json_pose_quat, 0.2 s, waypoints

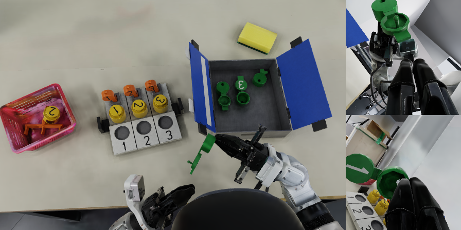R 248 -43 175, 33 87 36, 67 -49 56, 4. L 160 23 141, 40 -78 47, -59 18 79, 0. Camera 76 54 682, 41 -2 -91, -4 -100 0
{"right": {"position": [0.248, -0.043, 0.175], "rotation": [0.228, -0.339, -0.452, -0.793], "gripper": 0.004}, "left": {"position": [0.160, 0.023, 0.141], "rotation": [0.768, 0.513, 0.004, 0.384], "gripper": 0.000}}

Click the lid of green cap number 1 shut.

{"right": {"position": [0.241, -0.037, 0.180], "rotation": [0.222, -0.300, -0.462, -0.805], "gripper": 0.000}, "left": {"position": [0.159, 0.022, 0.141], "rotation": [0.769, 0.512, 0.006, 0.383]}}
